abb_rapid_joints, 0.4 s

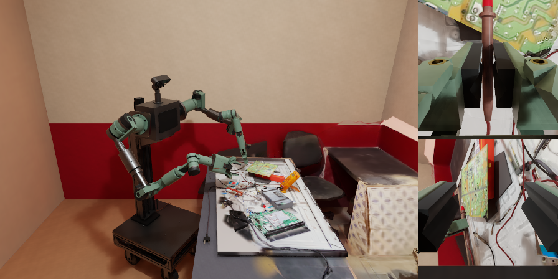R joints 134 -80 -82 -85 60 79 40, 700 -98 160, 44 79 -43, -1 -48 -88, 50. L joints 8 90 -35 -70 -55 111 -96, 661 123 119, 24 11 -97, 41 -91 0, 8. Torso joints 640. Base. Head 0 40. Camera 1278 -1437 874, -47 81 -34, 87 50 0
T_ROB_R: MoveAbsJ [134.2,-80.0,-81.7,-85.1,59.7,79.3,40.1], vmax, fine, tool0;
T_ROB_R: g_MoveTo 50.3;
T_ROB_L: MoveAbsJ [7.7,90.4,-34.7,-69.9,-55.3,110.7,-96.4], vmax, fine, tool0;
T_ROB_L: g_MoveTo 8.1;
Set_torso [639.7];
Set_base [0.0,0.0,0.0];
Set_head [0.0,39.9];

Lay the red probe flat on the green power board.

T_ROB_R: g_MoveTo 51.9;
T_ROB_L: MoveAbsJ [7.1,88.9,-33.9,-67.5,-55.8,106.6,-86.2], vmax, fine, tool0;
T_ROB_L: g_MoveTo 0.0;
